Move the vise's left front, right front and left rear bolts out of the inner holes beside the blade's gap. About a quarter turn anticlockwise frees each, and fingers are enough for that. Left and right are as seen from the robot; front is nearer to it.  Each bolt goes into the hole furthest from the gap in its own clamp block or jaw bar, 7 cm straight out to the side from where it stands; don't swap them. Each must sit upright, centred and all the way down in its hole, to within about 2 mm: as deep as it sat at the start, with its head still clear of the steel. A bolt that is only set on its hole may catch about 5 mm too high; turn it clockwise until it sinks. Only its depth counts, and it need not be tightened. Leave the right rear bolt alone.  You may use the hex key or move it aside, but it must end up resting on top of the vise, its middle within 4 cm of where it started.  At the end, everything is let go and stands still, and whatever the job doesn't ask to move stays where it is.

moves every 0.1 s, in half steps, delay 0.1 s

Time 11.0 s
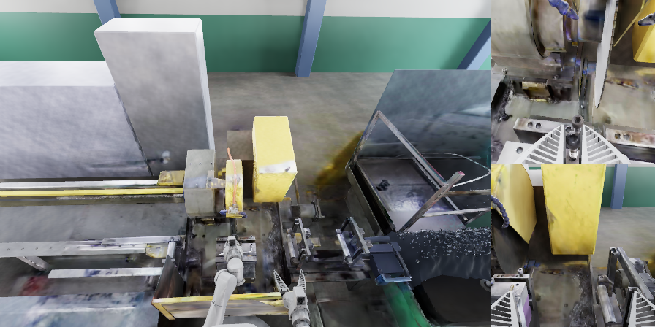C545 R559788351496542591600502504119e543734189 L486822404493565575600501509016e451781271

hold
hold
hold
hold
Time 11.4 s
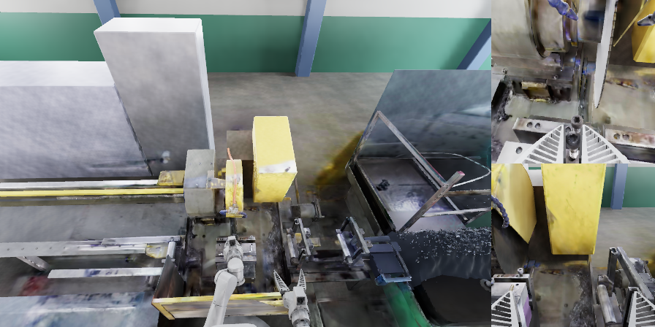C545 R559788351496542591600502504119e543734189 L486822403493565575600501508016e452781271

hold
L486498498
L470498499
L447498498501504502500
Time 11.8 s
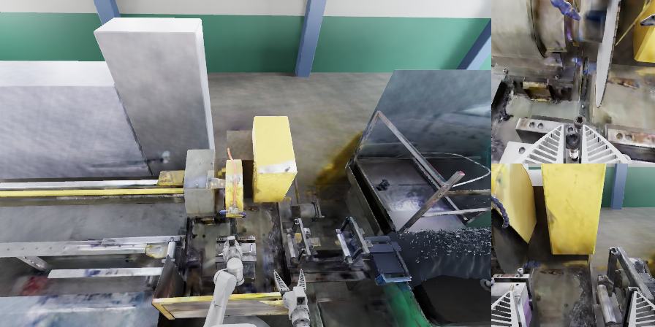C545 R559788351496542591600502504119e543734189 L483822404492565575600502509016e450781270

L438500498500508500500
L458500497500506500500
L465500498500506500500
L467504497500508500500
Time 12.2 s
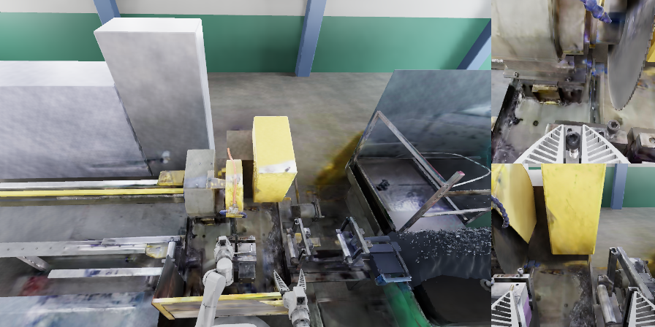C545 R559788351496542591600502504119e543734189 L473822403495565576600502505016e443782269

L470502498
L486504498
L493504499
L497508499
